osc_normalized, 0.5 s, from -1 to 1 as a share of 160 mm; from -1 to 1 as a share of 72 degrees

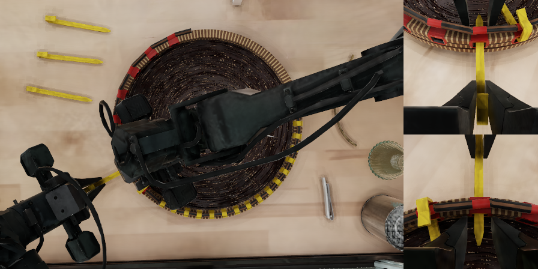R -173 98 42, -28 55 -79, 89 46 0, 20. L -209 168 50, 29 -57 -77, -90 -44 -1, 7. Camera -127 -4 701, 0 -1 -100, -2 -100 1

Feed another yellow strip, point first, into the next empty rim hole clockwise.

[0.002, 0.003, 0.003, 0.002, -0.001, 0.002, 0.74, 0.064, -0.126, 0.001, -0.008, 0.003, 0.002, 1.00]
